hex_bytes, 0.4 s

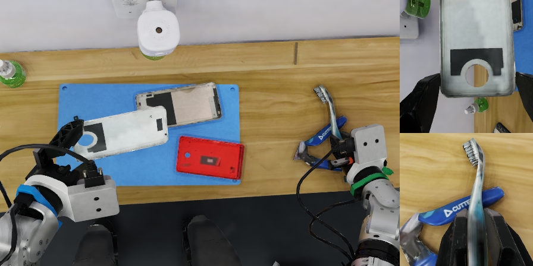R 308 841 145, -21 63 75, 97 2 25, 15. L -120 661 98, 31 60 74, 5 76 -64, 69. Camera 864, 6 98 18, 100 -6 0

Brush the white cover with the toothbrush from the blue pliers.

8148017F37FA80A800FFF7EF83586050B8A65E8A6A
